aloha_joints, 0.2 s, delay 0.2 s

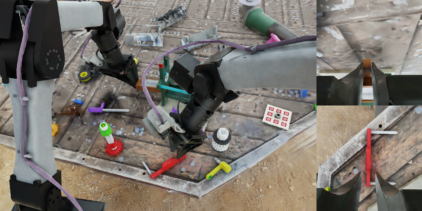R joints 48 111 75 -49 -45 -81, 169 34 54, -49 51 -71, 74 67 -2, 21. L joints -5 128 101 -65 11 -80, 406 196 36, -5 -18 -98, 96 -27 0, 12. Camera -82 1 558, 61 15 -78, 15 -99 -8
[-0.091, 2.240, 1.770, -1.140, 0.189, -1.391, 0.14, 0.843, 1.931, 1.308, -0.857, -0.778, -1.413, 0.24]

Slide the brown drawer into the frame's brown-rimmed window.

[-0.138, 2.162, 1.790, -1.163, 0.138, -1.458, 0.00, 0.843, 1.931, 1.308, -0.857, -0.778, -1.413, 0.24]
